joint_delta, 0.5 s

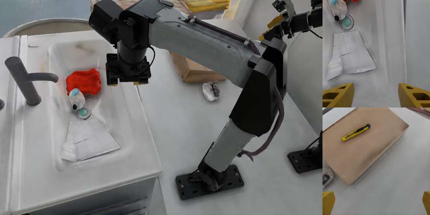R joints -3 92 77 -38 -32 -33, 417 -125 214, 55 51 -66, 67 -74 -2, 94. L joints 42 89 87 -71 8 43, 260 404 203, 29 10 -95, -1 -99 -11, 47. Camera -169 448 670, 56 -21 -80, -23 -97 9

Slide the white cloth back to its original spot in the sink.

R500500500500500500501 L449465508464572493501
